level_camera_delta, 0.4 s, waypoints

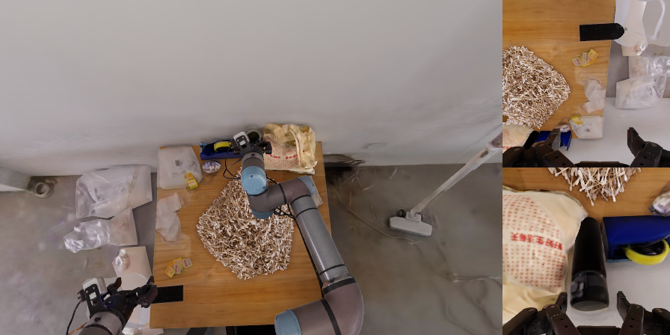R 4 1063 388, -1 71 71, -100 0 -2, 69. L -330 875 -104, 0 89 46, -100 2 -3, 88. Camera 1280, 0 97 25, 100 0 0

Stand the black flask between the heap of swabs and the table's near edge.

R500523522500500500501
